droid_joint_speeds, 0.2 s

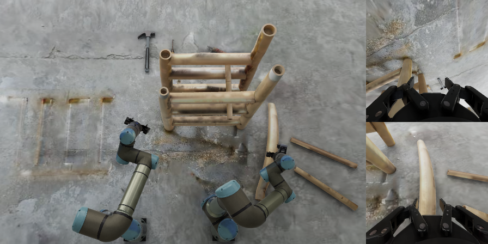R joints 32 -83 121 -144 -75 138, 452 -608 128, 36 -8 -93, -22 -98 0, 65. L joints 72 -92 109 -141 -86 12, 607 238 307, 53 -8 -84, 41 89 17, 88. Camera 2 3 2158, 31 -1 -95, 0 -100 1

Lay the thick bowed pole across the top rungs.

[0.00, 0.00, 0.00, 0.00, 0.00, 0.00, 0.24, 0.00, 0.00, 0.00, 0.00, 0.00, 0.00, 0.00]
